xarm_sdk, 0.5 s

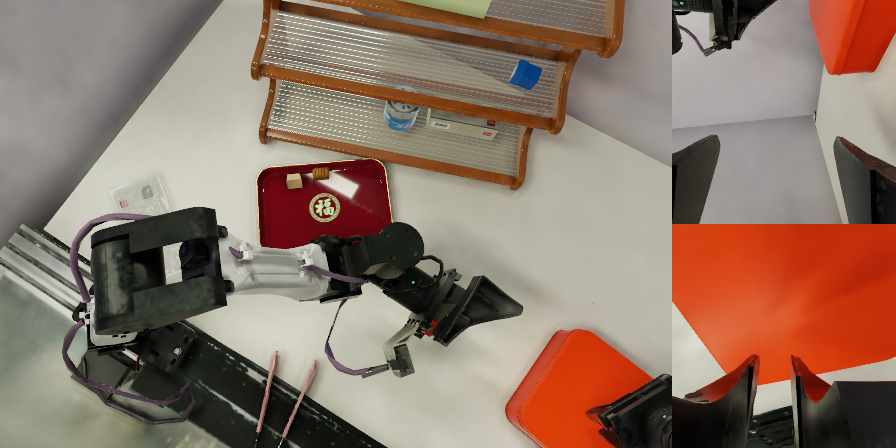R 251 -375 112, 20 -8 -98, -46 -89 -2, 22. L 301 -169 151, -4 -99 -12, 2 12 -99, 86. Camera 150 -2 761, 23 14 -96, 51 -86 0
right.set_servo_cartesian([251.2, -374.9, 112.2, -178.6, -12.5, -28.0])
right.set_gripper_position(220)
left.set_servo_cartesian([301.5, -169.0, 150.6, -97.0, 0.7, 177.7])
left.set_gripper_position(849)

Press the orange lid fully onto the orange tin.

right.set_servo_cartesian([214.2, -326.1, 115.6, -179.9, -16.7, -40.2])
right.set_gripper_position(221)
left.set_gripper_position(848)
